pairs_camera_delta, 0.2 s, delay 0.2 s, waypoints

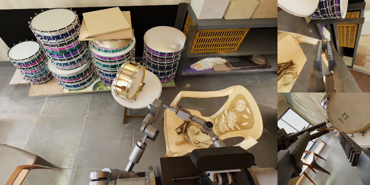R 191 94 1119, -88 -39 28, 31 -1 95, 44. L 149 75 1126, 40 -39 83, 23 -84 -50, 8. Camera 1328, 1 -58 -81

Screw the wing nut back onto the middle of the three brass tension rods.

R: position x=-3 y=-3 z=+1 rotation rx=-0.1 ry=-0.1 rz=+0.1 | L: position x=+0 y=+0 z=+0 rotation rx=-0.4 ry=+0.2 rz=+0.7 grip=-8
